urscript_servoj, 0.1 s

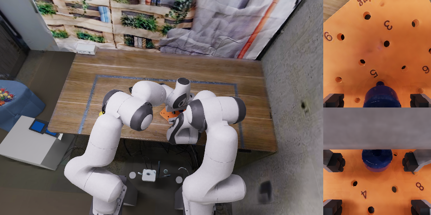R joints 6 33 8 -151 6 210 36, 452 -148 27, 42 10 -90, 25 -97 0, 78. L joints -24 44 -13 -102 2 138 -5, 499 -132 37, -17 -4 -98, 26 -97 0, 75. Camera -104 -27 1222, 47 2 -88, 7 -100 2
servoj([0.1072, 0.5814, 0.1334, -2.6431, 0.1089, 3.6682, 0.6285]) # right
rq_move(0) # right
servoj([-0.4153, 0.7723, -0.2284, -1.7753, 0.0362, 2.4078, -0.0923]) # left
rq_move(8) # left

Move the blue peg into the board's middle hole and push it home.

servoj([0.0272, 0.3028, 0.1741, -2.7752, 0.0231, 3.4569, 0.6115]) # right
servoj([-0.3980, 0.6678, -0.2395, -1.8189, 0.0278, 2.3531, -0.0808]) # left
rq_move(1) # left
